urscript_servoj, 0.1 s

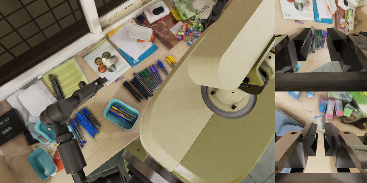R joints -114 57 117 -72 43 68 -59, 245 -642 69, 1 0 -100, 41 -91 0, 9. L joints -96 -106 118 -86 -28 73 -16, 449 -2 282, 6 -72 -69, -19 -69 70, 24. Torso joints 433. Base. Camera 104 186 1287, 19 -24 -95, -79 -61 0
servoj([-1.9914, 0.9942, 2.0496, -1.2556, 0.7496, 1.1935, -1.0352]) # right
rq_move(225) # right
servoj([-1.6687, -1.8514, 2.0592, -1.5007, -0.4813, 1.2813, -0.2726]) # left
rq_move(178) # left
set_torso([0.433])
set_base([0.000, 0.000, 0.0000])

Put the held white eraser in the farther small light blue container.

servoj([-1.9674, 1.0385, 2.0129, -1.2804, 0.7427, 1.1982, -1.0768]) # right
rq_move(245) # right
rq_move(176) # left
set_base([0.000, 0.000, -0.0010])
